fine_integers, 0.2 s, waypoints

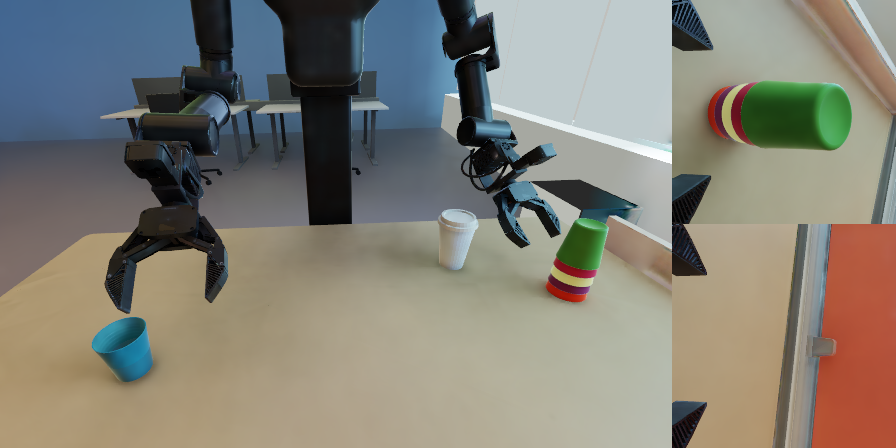R 484 -226 172, 81 12 -57, 15 -99 2, 103. L 200 491 79, 69 29 -67, 40 -92 0, 103. Camera 806 -2 466, -89 2 -45, 3 100 -3
48394,-22623,17249,-27257,-2238,-14266,10300,20030,49085,7864,-26710,-5561,-11977,10300

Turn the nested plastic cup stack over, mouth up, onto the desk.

48394,-22623,17249,-27257,-2238,-14266,10300,20043,49113,7732,-26719,-5581,-11946,10252
